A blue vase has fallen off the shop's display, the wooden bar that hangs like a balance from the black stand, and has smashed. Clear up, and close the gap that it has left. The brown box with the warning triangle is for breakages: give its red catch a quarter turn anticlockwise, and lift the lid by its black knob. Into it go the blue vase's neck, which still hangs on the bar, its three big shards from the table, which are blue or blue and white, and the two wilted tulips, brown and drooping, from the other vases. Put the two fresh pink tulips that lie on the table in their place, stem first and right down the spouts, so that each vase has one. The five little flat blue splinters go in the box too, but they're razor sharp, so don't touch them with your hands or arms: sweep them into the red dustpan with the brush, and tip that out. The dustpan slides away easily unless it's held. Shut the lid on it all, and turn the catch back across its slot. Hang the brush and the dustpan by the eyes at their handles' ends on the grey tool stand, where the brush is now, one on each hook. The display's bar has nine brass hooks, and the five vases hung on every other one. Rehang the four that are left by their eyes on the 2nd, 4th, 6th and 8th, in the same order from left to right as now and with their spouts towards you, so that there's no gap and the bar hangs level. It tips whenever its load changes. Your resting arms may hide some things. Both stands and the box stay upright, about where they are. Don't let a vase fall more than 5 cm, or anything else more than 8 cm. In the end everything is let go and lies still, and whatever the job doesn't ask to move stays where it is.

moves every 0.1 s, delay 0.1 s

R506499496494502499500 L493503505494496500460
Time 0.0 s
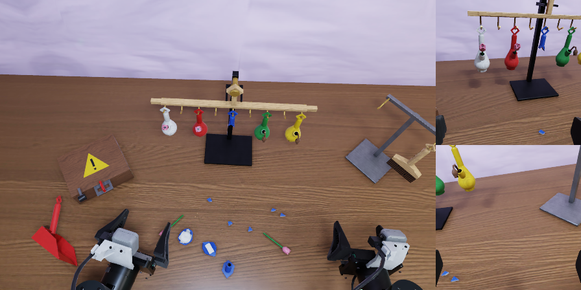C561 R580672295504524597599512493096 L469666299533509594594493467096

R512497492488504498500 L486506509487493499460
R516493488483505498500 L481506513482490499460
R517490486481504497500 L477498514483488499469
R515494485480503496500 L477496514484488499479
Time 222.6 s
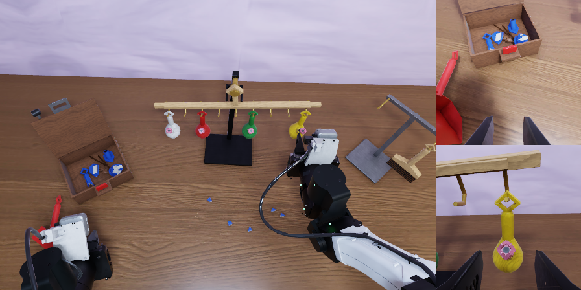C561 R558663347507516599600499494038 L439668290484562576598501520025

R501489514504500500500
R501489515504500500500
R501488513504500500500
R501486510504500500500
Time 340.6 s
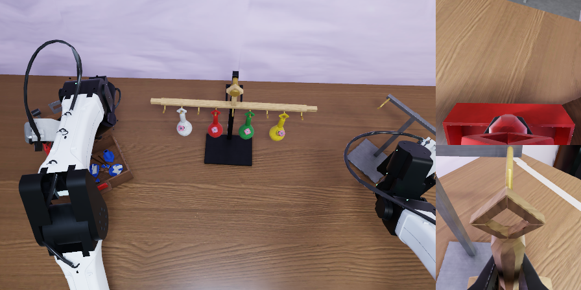C561 R624670333569543558565498424014 L407672337424562482472493596014

hold
L500502501
L500502501
L500502501
L500502501
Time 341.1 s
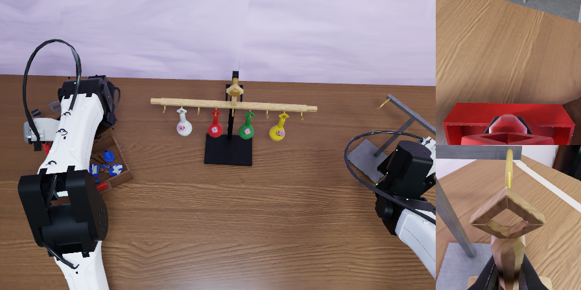C561 R625670333570543557564498423014 L407672337424562482472493596014

L500502501
hold
L500502501
L500502501
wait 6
L500502500
L500502500
L500502500
R501501501 L494493498501501493490
R502501502 L487483495503501487490
R503502503499501500490 L495479492505503481490
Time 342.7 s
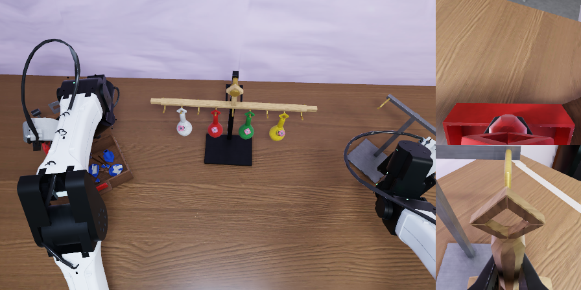C561 R625670332570543557564497423014 L406672337426565482471494596014

R505502504 L508475490506506479490
R506501505 L531482491505510482490
R506501503 L545495492502512485490
R505500503500501500490 L553510492499513487490
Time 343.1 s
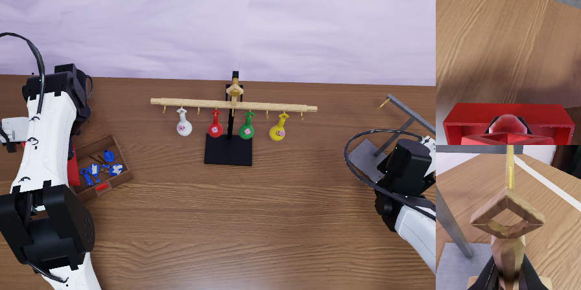C561 R626672333570545555563496423014 L407665333437577488474494596014

R503498503 L542513496499510490490
R503497504 L539511495500509491490
R504499503 L540507493501508492490
R505500503499501500490 L545506490501509491490
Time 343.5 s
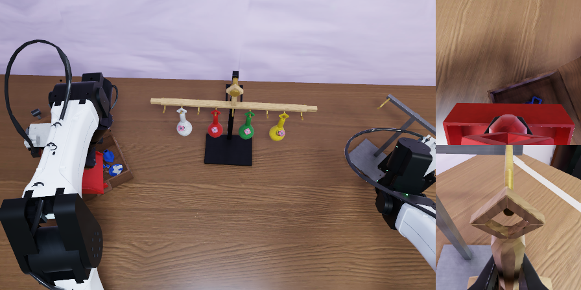C561 R627672334571544555563496422014 L420670330442581490484500599014

R504500503 L536503493502507493490
R502499502 L537505493502507493490
L539507491501507492490
L545509488500508491490
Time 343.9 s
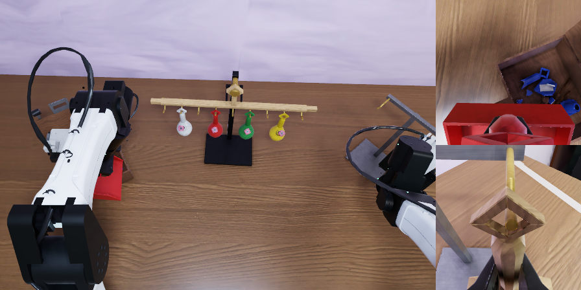C561 R627672335571544555563497422014 L430673328446584494493502600014

L536505491501506492490
L537506491502506492490
L538507489502506492490
L544509486500507491490
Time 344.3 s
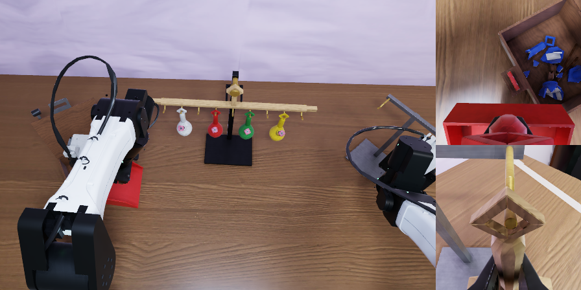C561 R627672335571545555563496422014 L441675325450587497502504600014

L536506490501505492490
L537507490501505492490
L539508488501505492490
L544509485500506491490
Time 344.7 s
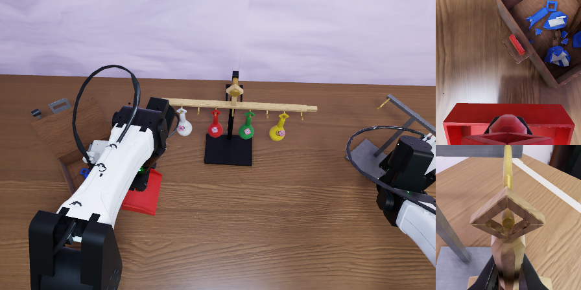C561 R627672335571545554562496422014 L452678323455589500511505599014

L536506488500505492490
L536506488500505491490
L538507487500505491490
L544509484499506491490
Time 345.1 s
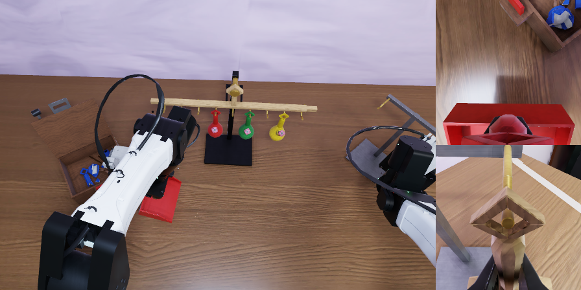C561 R627672335571545554562496422014 L463680321460592502519506598014

L536507487499505492490
L537507487499505492490
L538509486499505491490
L543512483498506491490
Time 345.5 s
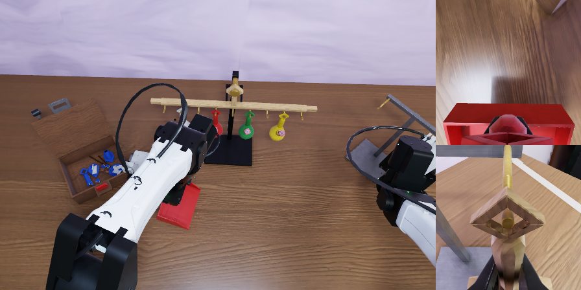C561 R627672335571545554562496422014 L474682318466594505527505596014

L535510485498505492490
L536510485497505492490
L538512485497505492490
L543514483496506491490
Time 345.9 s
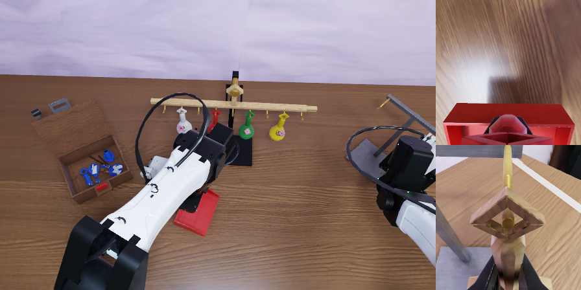C561 R627672335571545554562496422014 L485684315472596507535503594014

L535514485496505493490
L536516485495505493490
L538517486495505493490
L544518485495506492490
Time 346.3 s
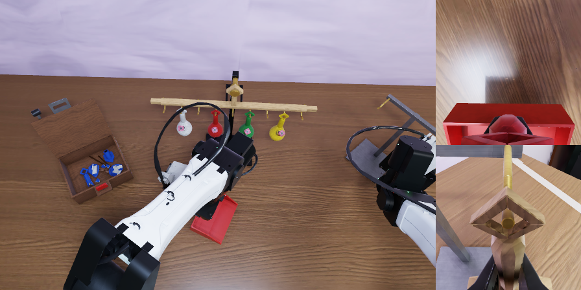C561 R627672335571545554562496422014 L495687312478597507543503590014

L536514488496505493490
L539512488497505492490
L541511488497505492490
L546513488496506491490
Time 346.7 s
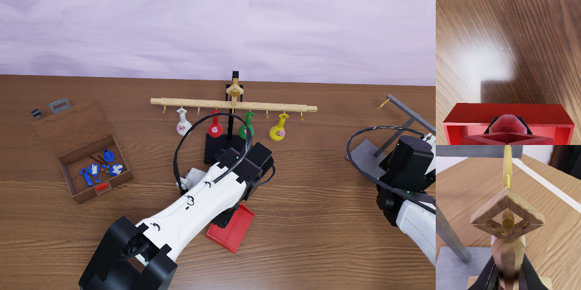C561 R627672335571545554562496422014 L505690309483598507550503587014

L538512489496505493490
L533515489496504493490
L528515490496503494490
L527516491496503494490
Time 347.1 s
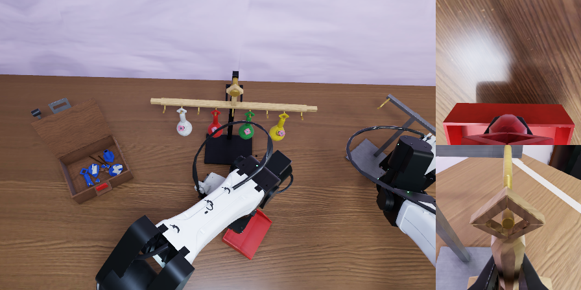C561 R627672335571545554562496422014 L515693306488599506556502583014

L523514492497502495490
L518515492497502496490
L512515493498501496490
L508517494498500497490
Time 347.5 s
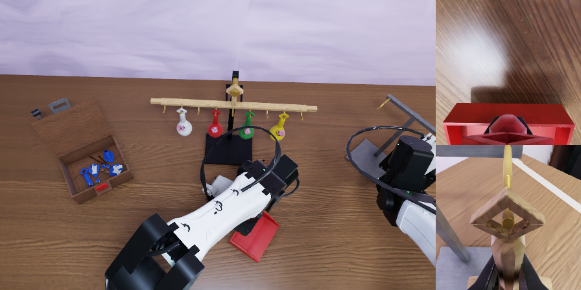C561 R627672335571545554562496422014 L519696306491599506558500582014

L506518493497500498490
L504519491496500499490
L504517491496500499490
L503518490496500499490
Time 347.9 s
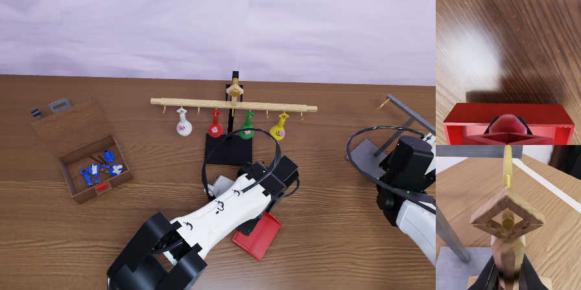C561 R627672335571545554562496422014 L520698306492599507558499582014

L503518490496500499490
L502517490496500500490
L502515490495500500490
L502512490496500500490
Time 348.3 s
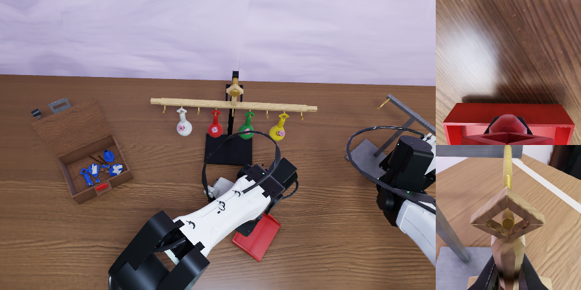C561 R627672335571545554562496422014 L520700306492599507558499582014

L502510489496500500490
L502509490496500499490
L502509489496500499490
L502508491496500500490
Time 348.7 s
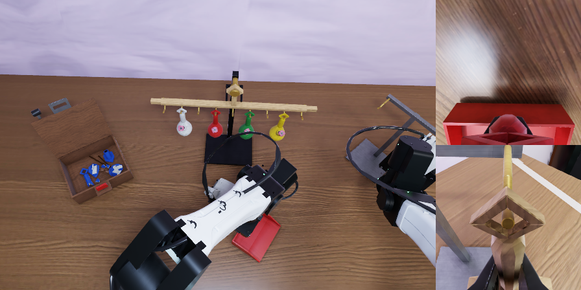C561 R627672335571545554562496422014 L520702305493600506558500582014

L502506493
L501503497
L500502498
L500502498
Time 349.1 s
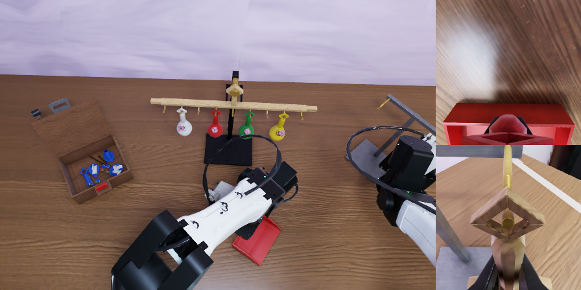C561 R627672335571545554562496422014 L521702304492600505558501582014

L500502498
R502501502 L500502498499500500527
R504502503 L500502498499500500527
R505503504500501500490 L500502499499500500521
R505505505 L499498501
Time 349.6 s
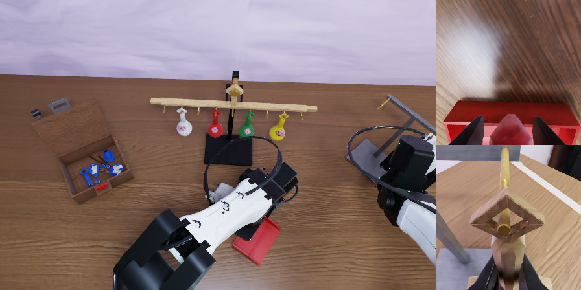C561 R629672335571545554562496421014 L521704303493600502558503582039

R503506505499501501490 L498497502
R503506504 L498497502
R502505503 L499484502
R501505501 L501470501
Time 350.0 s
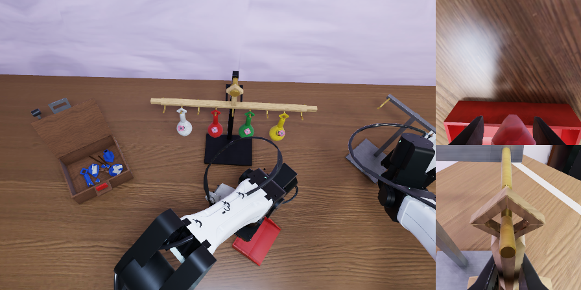C561 R630673336572545553561495421014 L521704303492600502558503582039

R500504501 L502459501
R500503501 L504453502
R500503501 L503454500
R500503501 L500462498
